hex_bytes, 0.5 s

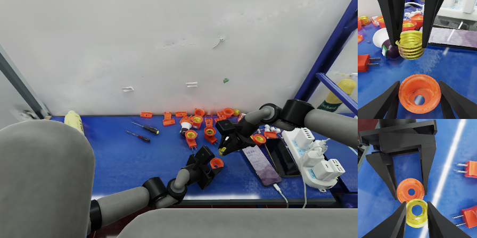R 152 505 341, -53 82 -22, -36 1 93, 24. L 133 559 320, 83 25 49, 50 1 -86, 46. Base. Camera 586, 0 72 69, 100 0 0

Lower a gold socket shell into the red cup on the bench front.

82F73A91486F7E4784D8B8008008007F180F80B937800800800
